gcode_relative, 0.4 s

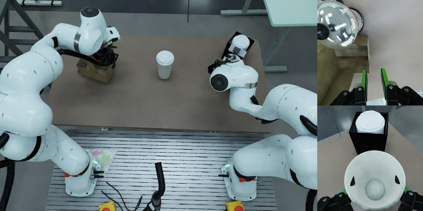R 468 -335 156, 69 -36 -62, -46 -89 0, 79. L 459 286 155, 0 1 -100, -25 -97 -1, 30. Camera -249 10 1164, 43 1 -90, 3 -100 0

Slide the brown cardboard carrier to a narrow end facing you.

T1 G91 G1 X5.1 Y26.2 Z-1.5 A-0.1 B-0.3 C2.2 S79.0
T2 G91 G1 X2.3 Y4.5 Z-20.4 A0.0 B0.0 C0.0 S30.0
